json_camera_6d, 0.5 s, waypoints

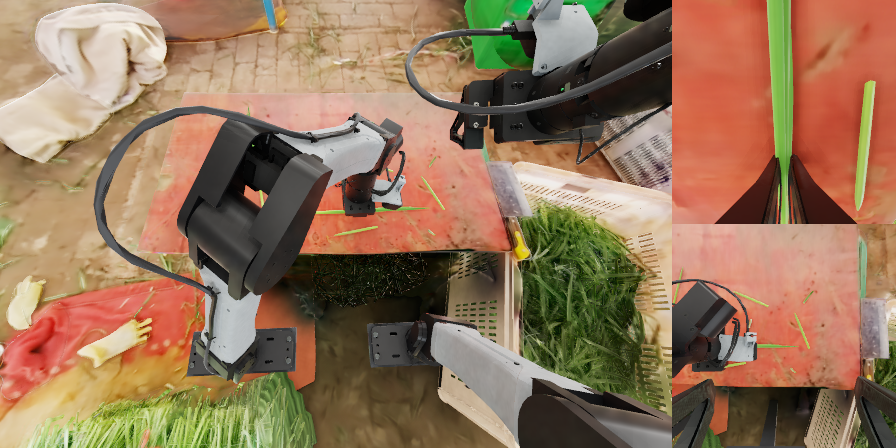R 209 -126 322, -3 -12 99, 100 -6 3, 98. L 46 -36 605, -2 38 92, 6 92 -38, 9. Camera 562, 2 -37 -93
{"right": {"position": [0.209, -0.126, 0.322], "rotation": [-0.060, -0.991, -0.120, 0.998, -0.063, 0.025], "gripper": 0.098}, "left": {"position": [0.046, -0.036, 0.605], "rotation": [0.998, -0.048, 0.046, 0.061, 0.924, -0.379], "gripper": 0.009}}

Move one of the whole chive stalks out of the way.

{"right": {"position": [0.209, -0.126, 0.322], "rotation": [-0.060, -0.991, -0.121, 0.998, -0.063, 0.025], "gripper": 0.098}, "left": {"position": [0.037, -0.054, 0.571], "rotation": [0.998, -0.048, 0.044, 0.061, 0.928, -0.368], "gripper": 0.007}}
